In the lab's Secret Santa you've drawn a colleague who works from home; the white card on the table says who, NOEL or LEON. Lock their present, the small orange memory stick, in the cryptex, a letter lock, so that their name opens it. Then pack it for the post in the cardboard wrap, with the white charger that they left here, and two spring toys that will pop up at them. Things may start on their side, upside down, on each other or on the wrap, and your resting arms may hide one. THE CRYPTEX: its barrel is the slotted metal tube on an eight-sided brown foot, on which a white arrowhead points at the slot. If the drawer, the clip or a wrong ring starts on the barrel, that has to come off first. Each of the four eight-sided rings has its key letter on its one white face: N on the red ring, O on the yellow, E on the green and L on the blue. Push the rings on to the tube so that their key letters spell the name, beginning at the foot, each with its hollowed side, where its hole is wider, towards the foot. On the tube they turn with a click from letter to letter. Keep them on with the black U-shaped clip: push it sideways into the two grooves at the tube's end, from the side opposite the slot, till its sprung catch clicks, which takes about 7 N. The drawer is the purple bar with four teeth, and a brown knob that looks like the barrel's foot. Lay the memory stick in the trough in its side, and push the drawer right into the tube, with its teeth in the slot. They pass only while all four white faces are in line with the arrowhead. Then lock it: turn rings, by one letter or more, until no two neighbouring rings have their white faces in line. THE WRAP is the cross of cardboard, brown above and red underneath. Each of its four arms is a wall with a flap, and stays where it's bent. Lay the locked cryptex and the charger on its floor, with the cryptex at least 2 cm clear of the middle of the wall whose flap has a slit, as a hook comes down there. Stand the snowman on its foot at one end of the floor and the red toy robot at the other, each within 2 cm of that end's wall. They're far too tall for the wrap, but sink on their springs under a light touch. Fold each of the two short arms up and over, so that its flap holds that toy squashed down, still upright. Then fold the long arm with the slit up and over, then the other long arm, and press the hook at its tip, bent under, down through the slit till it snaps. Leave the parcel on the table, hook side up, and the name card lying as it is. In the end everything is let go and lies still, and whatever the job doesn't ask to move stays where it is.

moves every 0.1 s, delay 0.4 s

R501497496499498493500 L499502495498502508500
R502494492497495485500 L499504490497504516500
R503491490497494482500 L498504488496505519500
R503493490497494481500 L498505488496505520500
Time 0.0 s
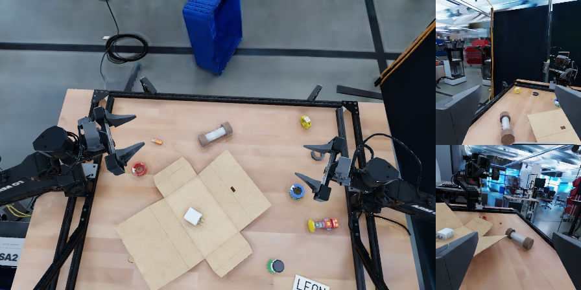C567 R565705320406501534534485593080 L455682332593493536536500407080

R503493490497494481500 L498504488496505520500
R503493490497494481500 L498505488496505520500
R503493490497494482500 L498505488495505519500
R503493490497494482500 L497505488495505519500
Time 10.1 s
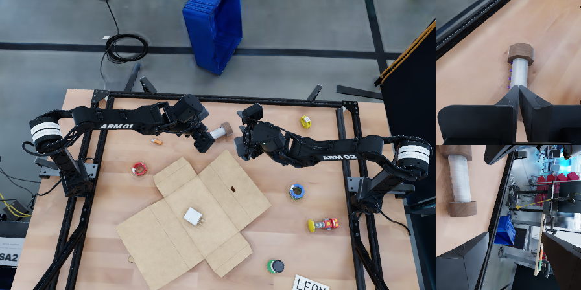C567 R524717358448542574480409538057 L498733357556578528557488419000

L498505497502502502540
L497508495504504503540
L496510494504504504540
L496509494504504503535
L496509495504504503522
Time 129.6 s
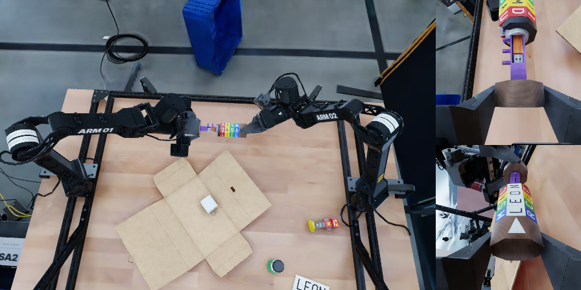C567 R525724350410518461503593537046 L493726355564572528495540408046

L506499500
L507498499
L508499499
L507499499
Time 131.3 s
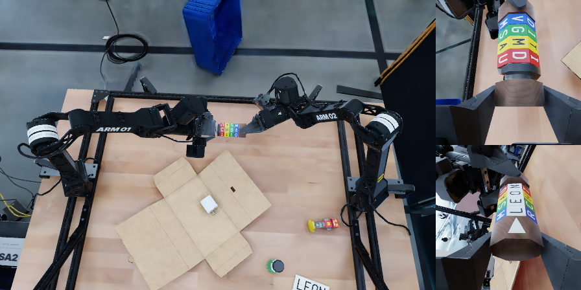C567 R524724350410518461503593537046 L504726354565571528495540409046

hold
hold
hold
L508500500500498503500
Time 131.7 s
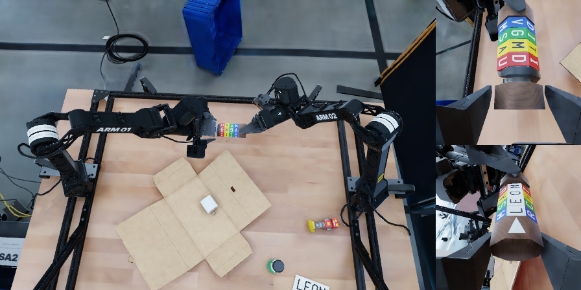C567 R524724350410518461503593537046 L505725353566570527495540408057

L514499499500497506500
L515499499500497507500
L508500500500499505500
L507500501500499503500
L507500500500498504500
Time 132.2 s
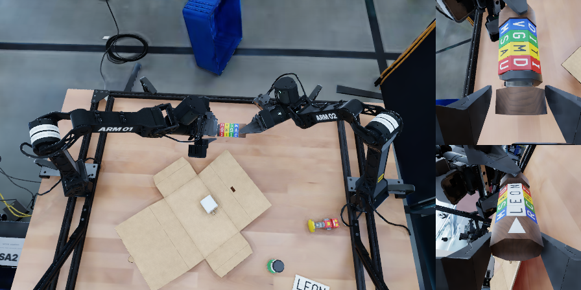C567 R524724350410518461503593537046 L508725353563572529495540409057

L507499500500498504500
L506500500500499503500
L505500500500499502500
L505499501500499502500
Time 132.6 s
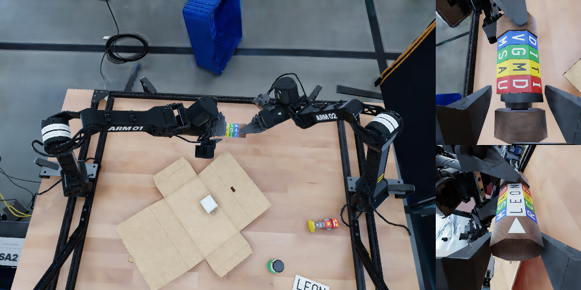C567 R524724350410518461503593537046 L511725353557576530495540409057

L504500500500499503500
L504500500
L503500501
hold
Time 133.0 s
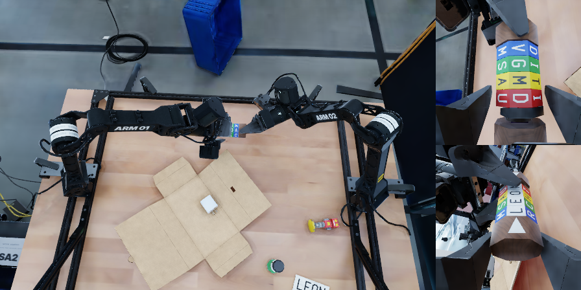C567 R524724350410518461503593537046 L513725353554578531494540409057

hold
hold
hold
L500500500500499501460
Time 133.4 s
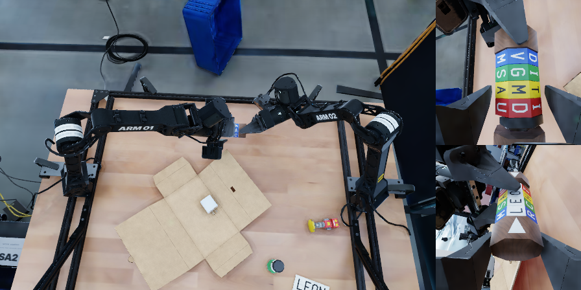C567 R524724350410518461503593537046 L515725352553579531494540409057

L500501500500499501460
L500500500500500500460
L500499500500500500460
L499501500500500501460
L500500500500500500460
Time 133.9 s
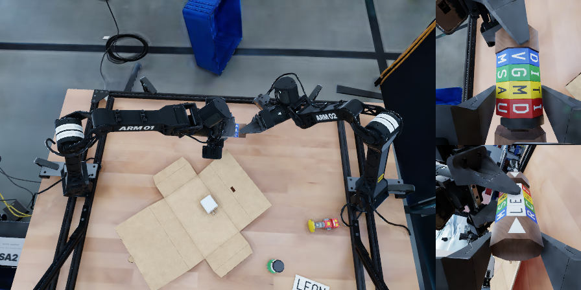C567 R524724350410518461503593537046 L514725353552579532495540408044

R500500500508500500490 L500500500492501500490
R500500500516500500490 L499501499484501501490
R500500502521500500490 L500500499480501501490
R500501502521500500490 L500501499480500501490
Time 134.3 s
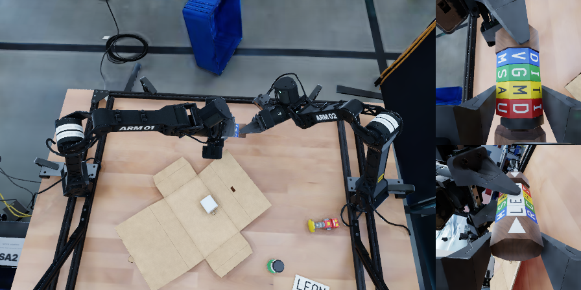C567 R524724350410518461503593537046 L514725353552579532495540408044

R500501501520500500490 L500501499479501500490
R500501501520500499490 L500500499479501500490
R500501501512501499490 L500500500488501501490
R500500501504500500490 L499501500496500501490
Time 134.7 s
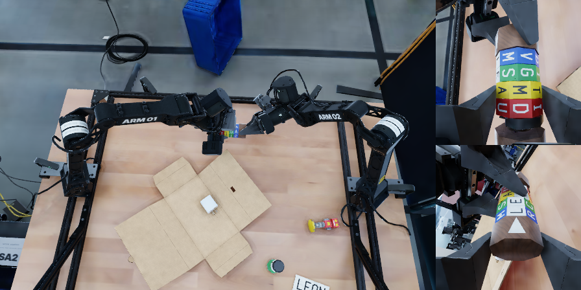C567 R524725350410528466503581559046 L515725352551585511494517402044

hold
hold
hold
hold
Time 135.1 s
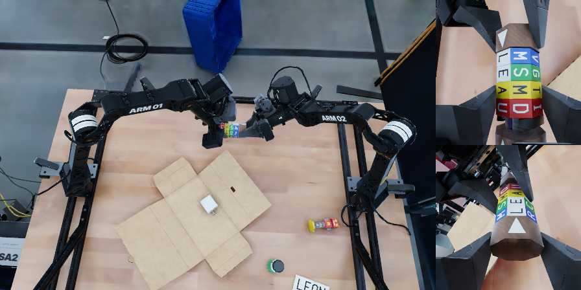C567 R524725350411535471504569572046 L514725352550587495494498400044

L500500501500500500514
L500500500500500500513
L500500500500500500512
hold
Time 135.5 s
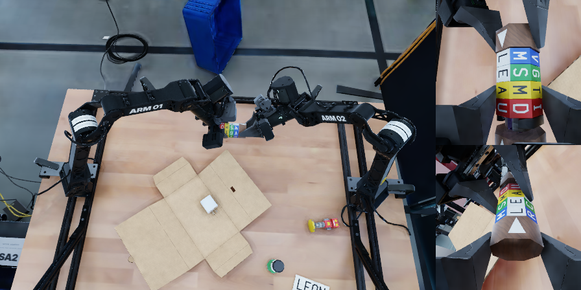C567 R524725350411535471504569572046 L514725352550587495494498400044

hold
hold
hold
L503500499501500500500
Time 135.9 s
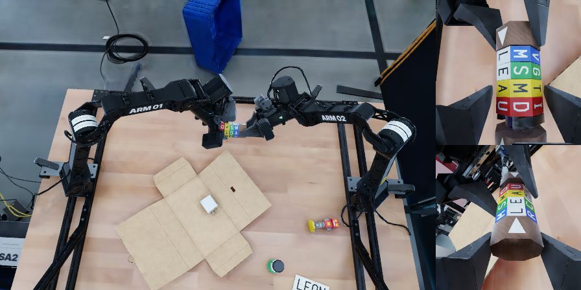C567 R524725350411535471504569572046 L514725352549587495494498400056

L505500500502500500500
L506499500502500500500
L506499500502500500500
L505500500502499500500
L505499500502499500500
L504500499502500500500
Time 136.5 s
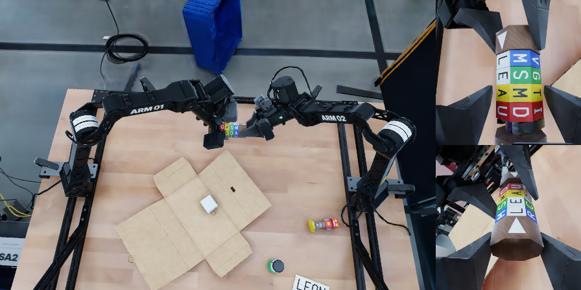C567 R524725350411535471504569572046 L516725352550587497493500400056

L503500500
hold
hold
hold
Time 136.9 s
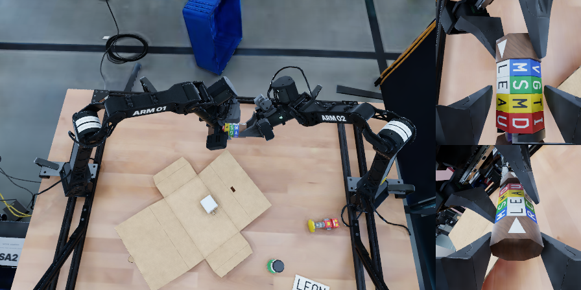C567 R524725350411535471504569572046 L518725352550587500494503400056

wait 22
L500500500500500500460
L500500500500500500460
L500500500500500500460
L500500500500500500460
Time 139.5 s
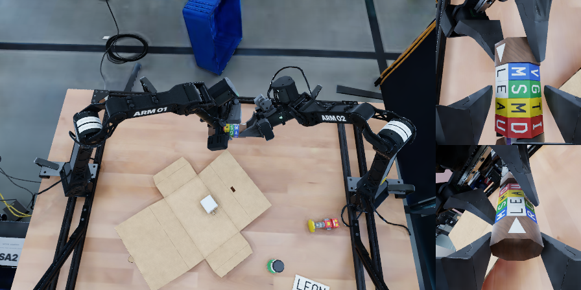C567 R524725350411535471504569572046 L518725352550587500494504400056

L500500500500500500460
R500500499494500500490 L500500500507500500490
R500499499487500500490 L500499501515499499490
R500499499484500500490 L500500501519499499490
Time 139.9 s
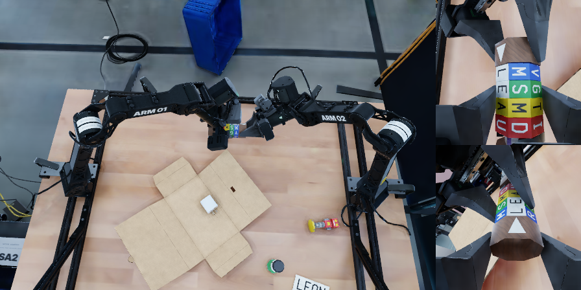C567 R524725350411535471504569572046 L518725352550587500494504400044

R500499499484500501490 L499500501519499499490
R500499500484500501490 L499500501519499500490
R501499500484500500490 L499500501519499500490
R501499500484500500490 L499500501511499500490
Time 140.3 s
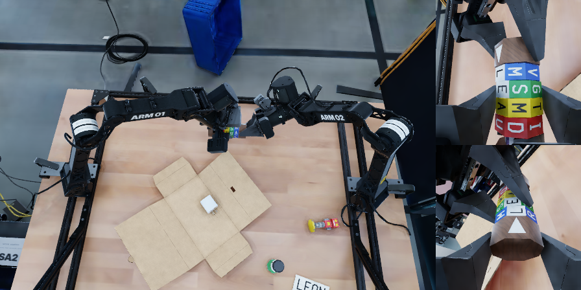C567 R524725350411530467504579562046 L518725352551585514494520402044

R500500499484500500490 L500500500503500500490
R500499500490500500490
R500499500496500500490
hold
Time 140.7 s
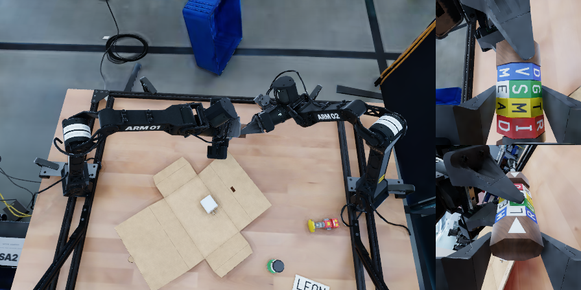C567 R524724350410521462502590543046 L518725352552578534494543410044

hold
hold
hold
R500500500500500500519
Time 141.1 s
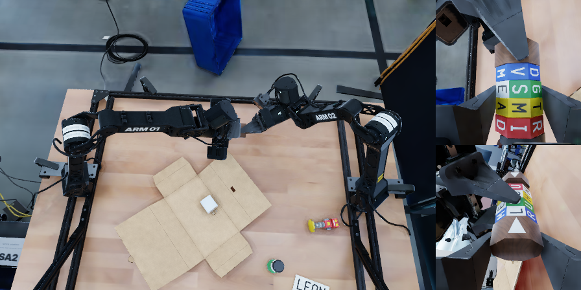C567 R524724350410517460502594535046 L518725353552579533494542410044

R500500500500500500519
R500500500500500500517
hold
hold
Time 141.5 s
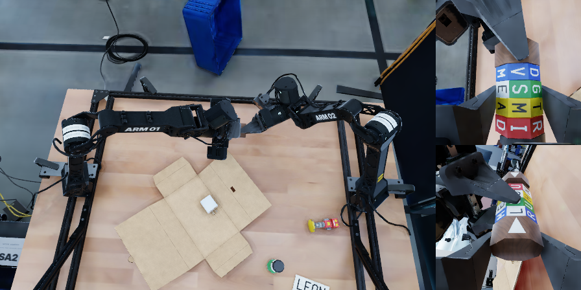C567 R524724350410517460502594535054 L518725353552579533494542409044

hold
hold
R514499495501500499500
R528498490502501498500
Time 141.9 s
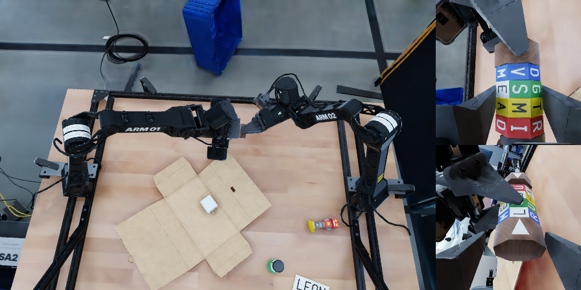C567 R525724349410517460502594535064 L518725352552579533494542409044

R528498490502501497500
R515500483504502494500 L495501486499504501490
R506500474507503491500 L490501472497509502490
R503502469508503489500 L488501465496511502490
R503502469507503489500 L488501465495511502490
R503502468507503489500 L488501465495511503490
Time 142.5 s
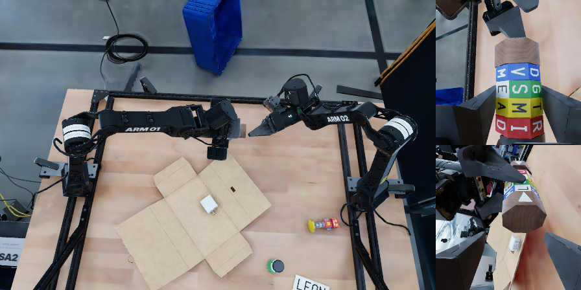C567 R533722345410522462506593537064 L517725351551579533493542409044

R503502469508504489500 L488502466496510503490
R503501469508504489500 L488501465496511502490
R503502468507504489500 L487501465495511502490
R503502469507504490500 L487500466495511503490
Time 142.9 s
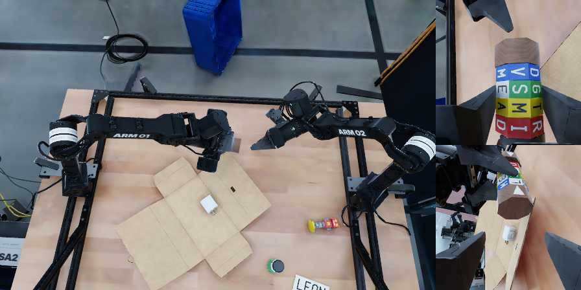C567 R534723332414540469522585547064 L512725337553583519478535409044

R503501469507504490500 L488501466496510503490
R504501468507504489500 L487501465496510502490
R504501469507503489500 L487501465496511502490
R503500469508503489500 L488501465495511503490
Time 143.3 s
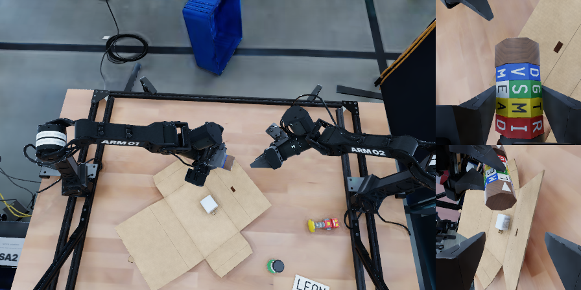C567 R535724320420556478537575554064 L507725324552585506464528411044

R502500468508504489500 L488503465495511503490
R503501470508504490500 L488503467496510503490
R503501469508504489500 L488508468496511502490
R503501467508504488500 L488513469495512502490
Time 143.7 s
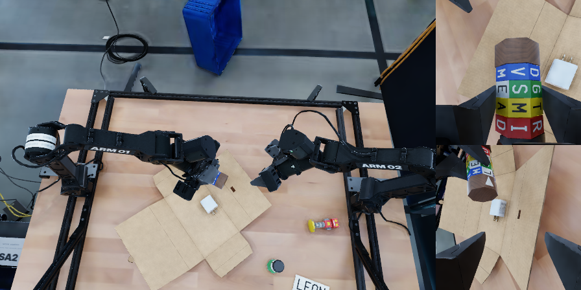C567 R536724307429570487550562560064 L501725310549587494450522416044

R503500470507504490500 L489515472495511503490
R503503473507504490500 L491518474496510503490
R503505473508504489500 L491523474496510503490
R503505474508504489500 L491526475496511503490
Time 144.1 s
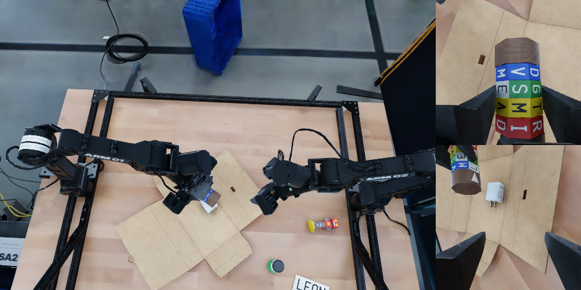C567 R537724293443582501563544564064 L495729296543588479436513424044

R502514480508504489500 L492526475496511502490
R501522487508504489500 L492525478496509502490
R500521491507503490500 L493521482496508502490
R500519496506503492500 L496513490498504501490
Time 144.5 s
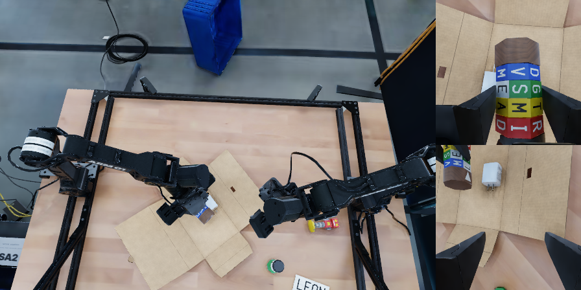C567 R537725283454588511571529564064 L492736287536588470427507432044

R500517498504502494500 L499508497
R500516499503502495500 L500505499
R500512499503501496500 L500504499
R500509500502501497500 L500504500
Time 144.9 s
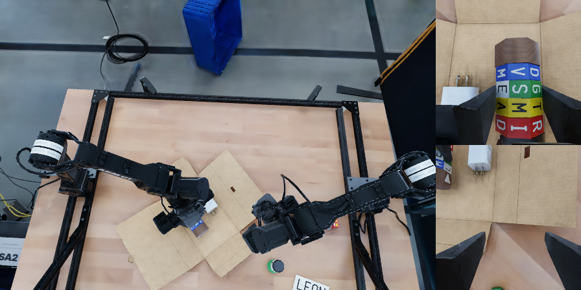C567 R537733279468592521576512563064 L489744280531587462420503440044

R501508500502501497500 L499504500
R500507500 L499502500
R500506499501501498500 L500502500
R500506500 L500502500
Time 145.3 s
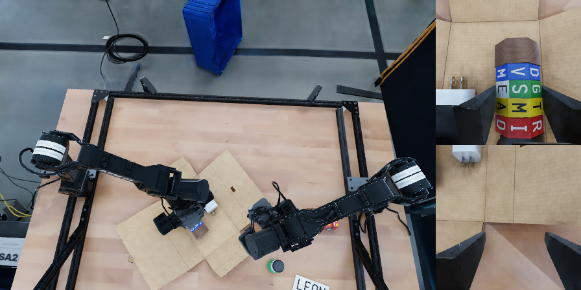C567 R538738280473593526578505562064 L489746280531587463420503440044

R499505500501501498500
R500506500502500498500 L500502500
R500503500
hold
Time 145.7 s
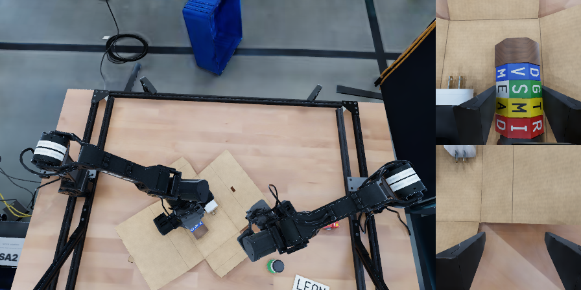C567 R538740280476593527579502561064 L489747280531587463420503440044

hold
hold
hold
R501500500500500500481 L499500500500500500517
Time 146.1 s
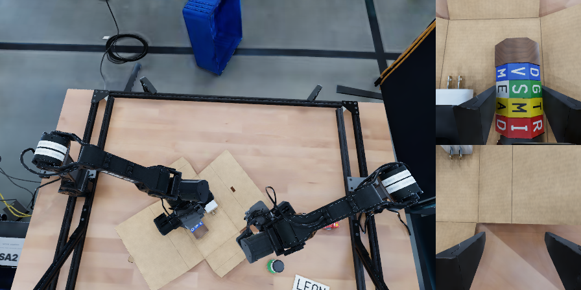C567 R538742280478593529579500561064 L489747280531587463420503440044

R500500499500500500481 L500500500500500500517
R500501500500500500489 L500500500500500500515
hold
hold
hold
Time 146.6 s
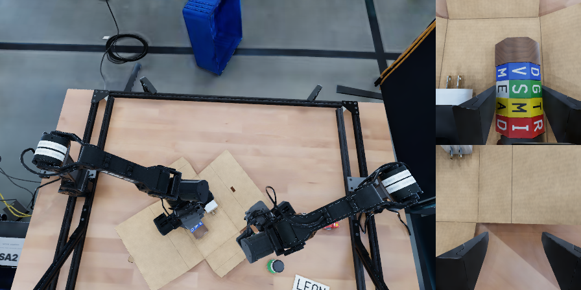C567 R538742280478593529579500561046 L489747280531587463420503440057

hold
L498486503
L495471506
L494462507500501500500
L482472508501501502500
L473480509502500502500
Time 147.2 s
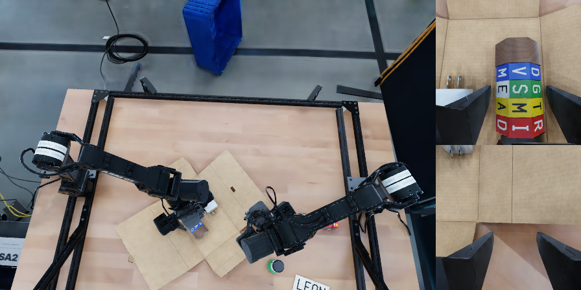C567 R538742280478593529579500561046 L489746280532587463420503440059

L476490507
L475496508502500502500
L469501510502500502500
L464502512502500502500
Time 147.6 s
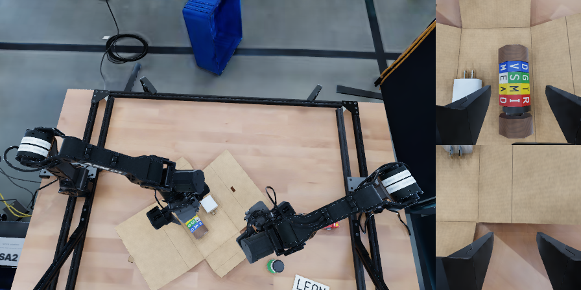C567 R538742280478593529579500561046 L482734284529588463420502440059

L478501507
L478500507501500502500
L471501509502500502500
L464502511502500502500
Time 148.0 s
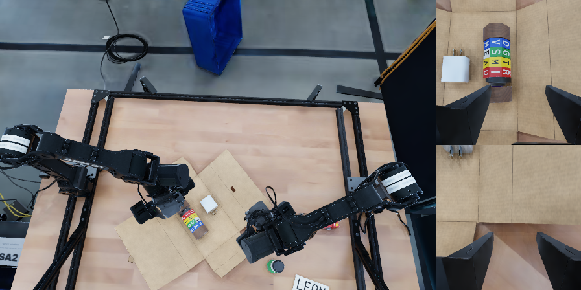C567 R538742280478593529579500561046 L471733288528590465420502440059

L477501506
R499504500 L479503506501500501500
R499509501 L472506509502500502500
R499510501 L472506509502500503500
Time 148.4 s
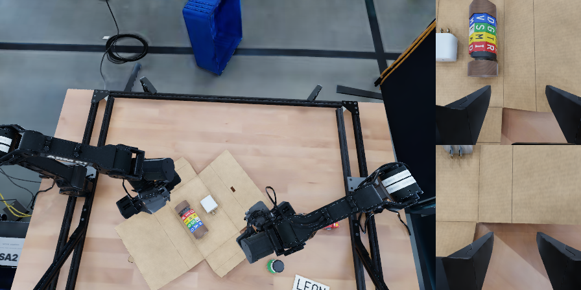C567 R538742280478593529579500561046 L460733292525591467420501440059

R499510501 L486517504
R499511501500501500500 L494530501501500501500
R499510501 L496531500501500502500
R499511501 L501530498
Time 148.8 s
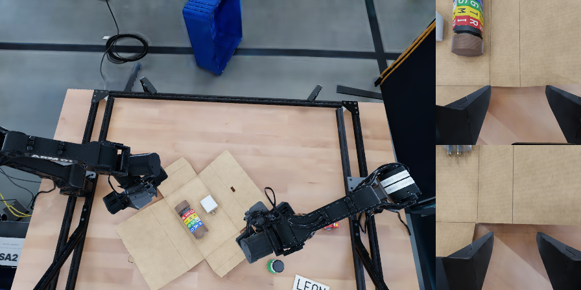C567 R537744280478593529579500561046 L450735295523592469420500440059

R498513501 L504532495
R498510505 L505521493
R498504508500498499500 L505506492500498500500
R500501511500495499500 L505499489500494499500
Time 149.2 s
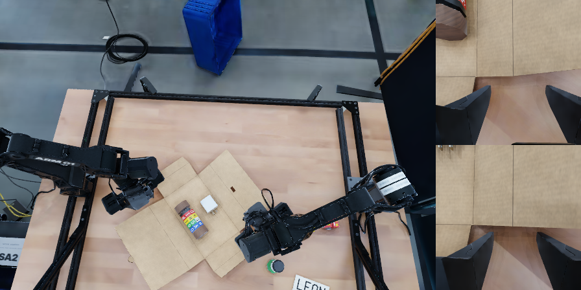C567 R537748280478593529580500560046 L449746295521593470419500441059

R503500512501492500500 L503500487500492500500
R505500516501489500500 L505500483499489500500
R505500520501487500500 L506499480499487500500
R505500523501485500500 L509499477499485499500
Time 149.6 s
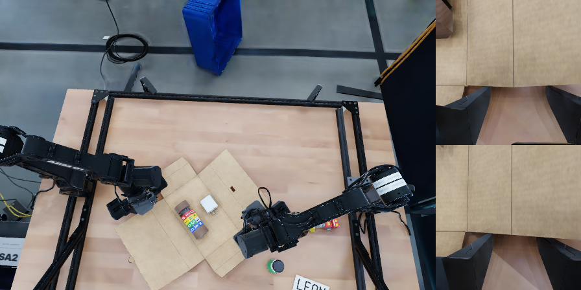C567 R537751283478594528578500562046 L450751292522593471421500438059

R504500524501484501500 L511499475499484500500
R504500525501484500500 L514499475499484500500
R503500525501484500500 L516498475499483500500
R502500524500484500500 L518498476499483500500
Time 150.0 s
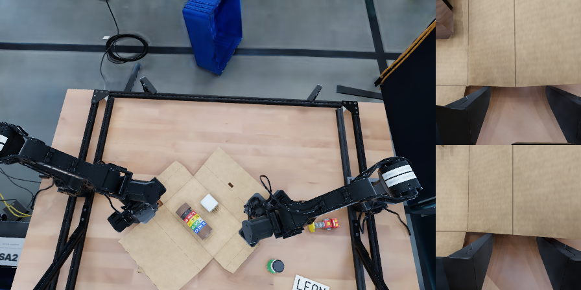C567 R539751290474593524566499575046 L452751284527593476433500426059

R501500523500484500500 L519498476499483500500
R501500523501483500500 L522499477499484500500
R501500523501483500500 L523499478499484500500
R500500521501484500500 L524498479499484499500
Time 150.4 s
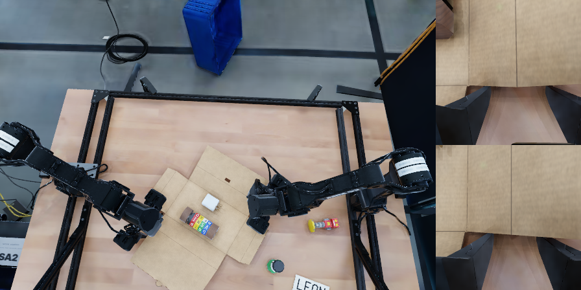C567 R540751300469593517548500588046 L458751275531593483452500413059

R498500520501485500500 L524498480499484499500
R498500517501486500500 L524499483499485500500
R498500515500487500500 L523499485499487500500
R498499513500489500500 L519499488500490500500
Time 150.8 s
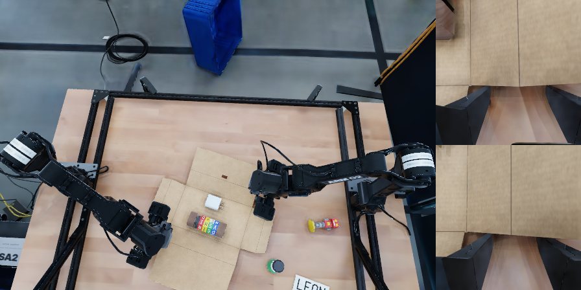C567 R541751309466593509526500596046 L466751266535593490472500404059

R498500510500491500500 L516499491500492500500
R502498505500496500500 L505497495500495500500
R507496501 L496495498
R510476499 L491475500
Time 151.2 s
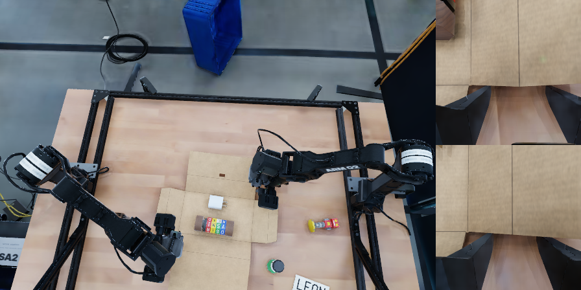C567 R541751315464593503509500600046 L475751259536593496490500401059

R510457499 L490457501
R505467500 L495468501
R502489500 L498490501
hold
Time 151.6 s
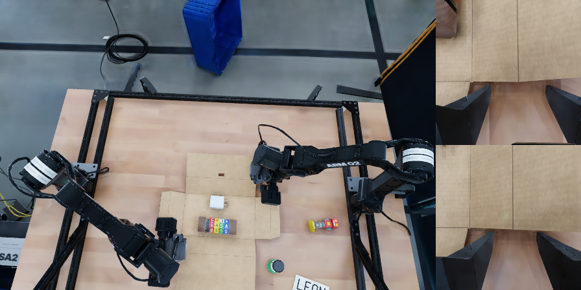C567 R542747316464593502505500600046 L475747258537593498494500400059

hold
hold
R510499494501496497500 L512491499499502497500
R520497490501493494500 L525482498499503494500
